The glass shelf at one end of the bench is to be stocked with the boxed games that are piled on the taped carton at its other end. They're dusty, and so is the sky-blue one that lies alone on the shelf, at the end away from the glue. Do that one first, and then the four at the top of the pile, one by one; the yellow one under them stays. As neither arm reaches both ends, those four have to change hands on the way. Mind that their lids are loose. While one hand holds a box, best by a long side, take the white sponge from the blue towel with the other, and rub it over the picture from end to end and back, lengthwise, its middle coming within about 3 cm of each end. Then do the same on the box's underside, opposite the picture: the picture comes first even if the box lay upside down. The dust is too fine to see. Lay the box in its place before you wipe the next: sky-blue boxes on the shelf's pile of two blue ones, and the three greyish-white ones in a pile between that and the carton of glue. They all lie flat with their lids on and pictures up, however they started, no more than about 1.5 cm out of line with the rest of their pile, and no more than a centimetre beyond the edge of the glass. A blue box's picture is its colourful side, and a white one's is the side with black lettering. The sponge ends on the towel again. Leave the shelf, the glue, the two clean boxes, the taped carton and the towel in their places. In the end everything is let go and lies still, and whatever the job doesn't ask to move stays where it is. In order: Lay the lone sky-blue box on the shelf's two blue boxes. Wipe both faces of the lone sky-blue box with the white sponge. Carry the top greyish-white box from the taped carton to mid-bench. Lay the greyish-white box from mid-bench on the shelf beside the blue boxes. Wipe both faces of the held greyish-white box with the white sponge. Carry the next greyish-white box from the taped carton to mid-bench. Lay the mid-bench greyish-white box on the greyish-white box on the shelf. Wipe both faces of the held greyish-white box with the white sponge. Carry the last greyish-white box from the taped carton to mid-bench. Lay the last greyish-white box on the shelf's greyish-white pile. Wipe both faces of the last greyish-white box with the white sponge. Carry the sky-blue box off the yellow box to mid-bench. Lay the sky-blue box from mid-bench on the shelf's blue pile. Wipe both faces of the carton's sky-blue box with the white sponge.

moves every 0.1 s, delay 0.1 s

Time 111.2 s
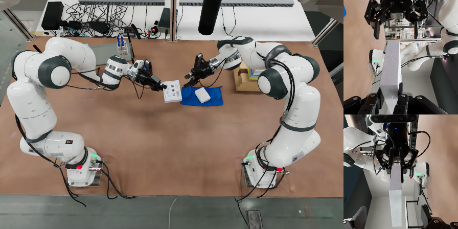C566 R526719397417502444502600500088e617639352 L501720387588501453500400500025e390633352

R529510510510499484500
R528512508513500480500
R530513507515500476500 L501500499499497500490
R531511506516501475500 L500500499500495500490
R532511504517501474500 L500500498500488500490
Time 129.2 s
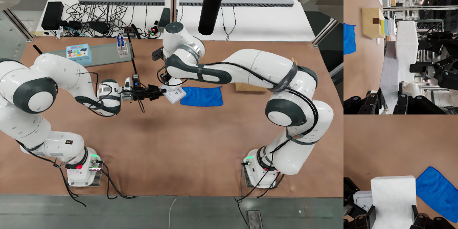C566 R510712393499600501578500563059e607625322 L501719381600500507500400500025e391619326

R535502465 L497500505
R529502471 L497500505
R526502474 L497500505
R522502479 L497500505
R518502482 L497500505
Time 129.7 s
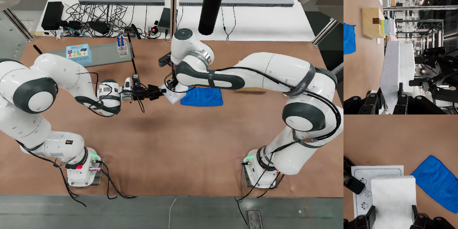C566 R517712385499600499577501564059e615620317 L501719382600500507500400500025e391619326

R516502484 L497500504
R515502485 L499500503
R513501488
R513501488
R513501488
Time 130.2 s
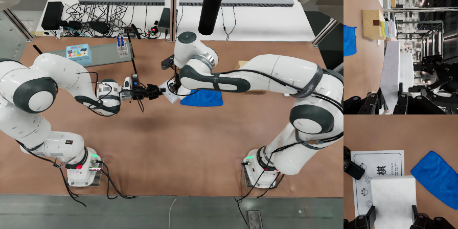C566 R520712381499600499577501564059e618618315 L500719383600500508500400500025e391619326

R513501489
R512501491
R511501492
R510501494
R509501495
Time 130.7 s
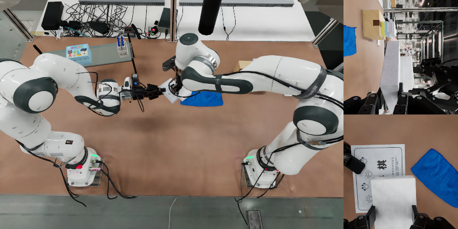C566 R521712380499600499577501564059e620618314 L500719383600500508500400500025e391619326

R508501496
R508501496
R507501496
R507501497
R506501497
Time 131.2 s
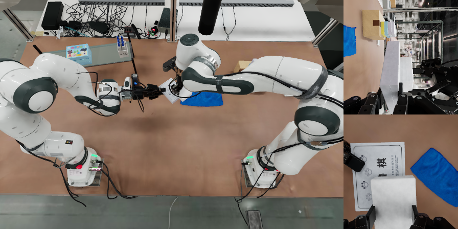C566 R522712379499600499577501564059e621617313 L500719383600500508500400500025e391619326

R506501498
R506501498
R505501498
R505501498
R505501498
R505501498
R505501498
R505501498
R504501499
R503501499
hold
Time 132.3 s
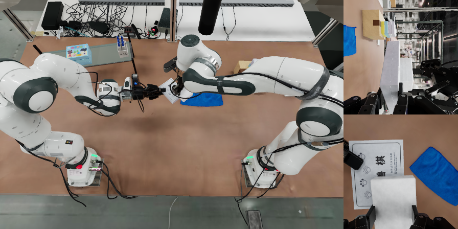C566 R523712378500600500577500564059e622617313 L500719383600500508500400500025e391619326

hold
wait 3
R499485501
R499470501
R499465500
R497454500499502500490 L499502499
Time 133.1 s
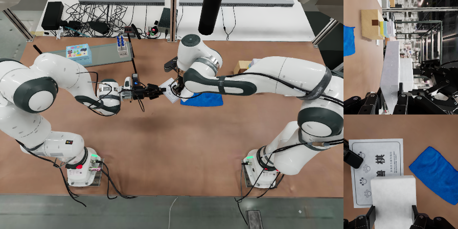C566 R524710378500600500577500564059e622617312 L501718383600499508499400500025e391619326

R495448500500505500490 L497505498
R494448500500506500490 L497506498
R491451499500511500490 L497506498488500501490
R489455498500515500490 L497506498477500500490
R487465498499518500490 L497506498456500498490
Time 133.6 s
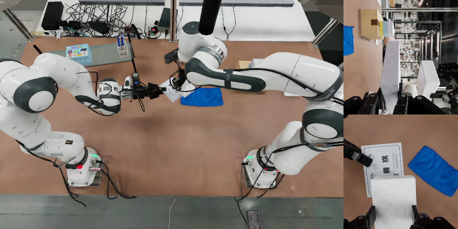C566 R524695377500600500582500557059e624616311 L501718383600499508498400504025e391619326

R486473498499519500490 L497506498440501496490
R486483498499520499490 L497506498430501495490
R484489497499521499490 L497506498426501495490
R483493497499521499490 L497506498424501495490
R482495498499520499490 L497507498423501495490
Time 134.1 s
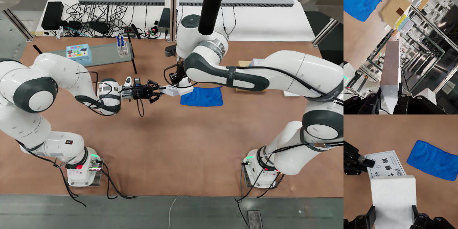C566 R521689374499600500594501533059e624616310 L501717383600498508493431572025e391619326

R482495499500520499490 L498507498423501495490
R482495499500520499490 L498507497423502495490
R482494499500521499490 L498508497422502495490
R482494499499521500490 L498508497422502495490
R483494499499521500490 L498509497422502495490
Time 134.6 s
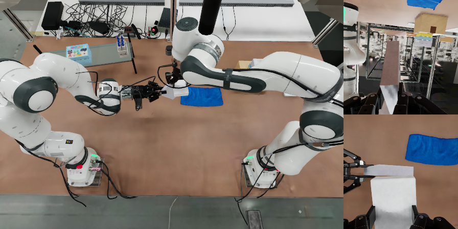C566 R518689372499600501600501507059e622617311 L501717384600498509492522597025e391619326

R483494499499520499490 L498509496422502495490
R483496498499520499490 L498508496422502494490
R482499498499520499490 L498508496422502494490
R482510498499521499490 L497508496434502496490
R482521498499521499490 L497508496447502497490
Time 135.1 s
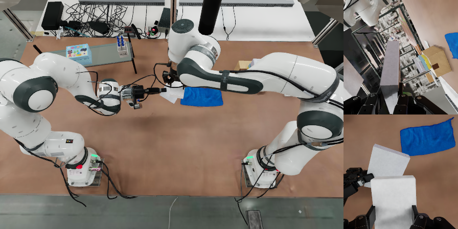C566 R515690370500600500598501479059e620617311 L501717384600498509499593537025e390619327

R481532499500520500490 L497508496467501499490
R482537500500518501490 L497508496482501500490
R485534500500514501490 L497508495491501501490
R488529501500510500490 L497507495494501501490
R490522502500508501490 L497507496496501502490
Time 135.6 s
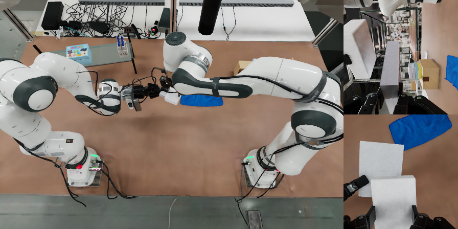C566 R511702368501600500590499457059e616619313 L501717384600498509502600503025e390619327

R490517502501506501490 L497506496497501502490
R491514502501505501490 L497506496497501502490
R491511502500503501490 L497506496497501502490
R492509503 L497506496497501502490
R492508504 L497506496498501502490
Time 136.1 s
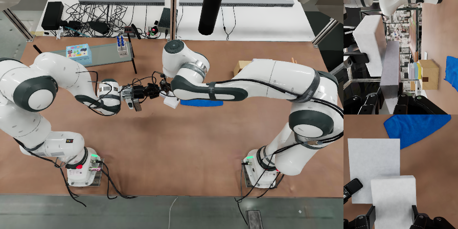C566 R510709367501600500587499450059e615619313 L501718384600498509502600502025e390619327

R492508504 L497506496498501502490
R492506504 L497506496
R492506504 L497506496
R492506504 L498505496
R492506504 L498504496
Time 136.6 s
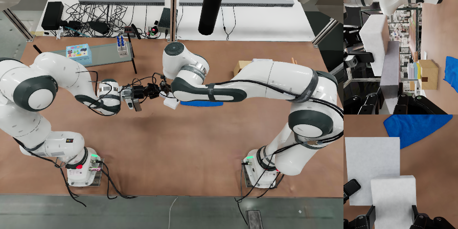C566 R510711367500600500587500450059e615619313 L501718384600498509501600501025e390619328

R492504504 L498503496
R493503504 L499502496
R493503504 L499502496
R493503504 L499502496
R493502505 L499502496
R493502505 L499501496
R493502505 L499501496
R493501504 L500501497
R493501504 L500500497
R494501504 L500500497
R494500504 L500500497
R494500504 L500499497
R494500504 L500499497
R494500504 L500499497
R494500504 L500499497
R494500504 L501499497
